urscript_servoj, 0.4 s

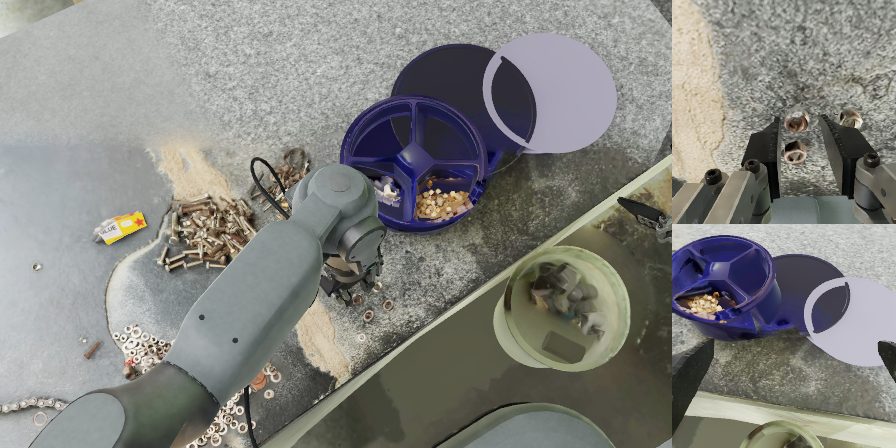R joints -115 79 73 135 18 -31 -41, 295 -331 245, 77 20 -60, 25 -97 0, 100. L joints 6 -69 60 -80 -153 21 -75, 366 21 16, -21 -3 -98, 15 -99 0, 25. Camera 217 141 1009, 25 -14 -96, -48 -88 0
servoj([-2.0128, 1.3702, 1.2753, 2.3484, 0.3163, -0.5371, -0.7109]) # right
rq_move(0) # right
servoj([0.1094, -1.2063, 1.0471, -1.3907, -2.6763, 0.3589, -1.3015]) # left
rq_move(191) # left

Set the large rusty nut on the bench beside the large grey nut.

servoj([0.0614, -1.1637, 1.0177, -1.4974, -2.7395, 0.3271, -1.3792]) # left
rq_move(90) # left
